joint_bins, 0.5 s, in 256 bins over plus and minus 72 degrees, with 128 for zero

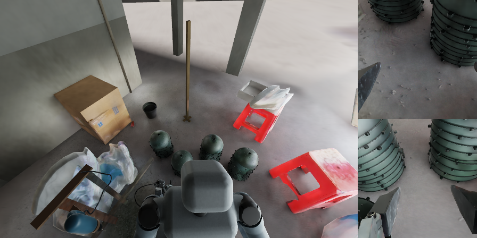R joints -111 66 30 122 15 -18 -4, 313 -195 223, 76 25 -60, 28 -96 -4, 61. L joints 115 -73 -28 -122 -12 15 -3, 296 208 215, 80 -12 -59, -14 -99 2, 101. Camera -110 78 1475, 66 0 -75, -2 -100 -2

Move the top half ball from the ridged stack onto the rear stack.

166 93 130 118 141 106 90 0 128 128 128 128 128 128 128 255
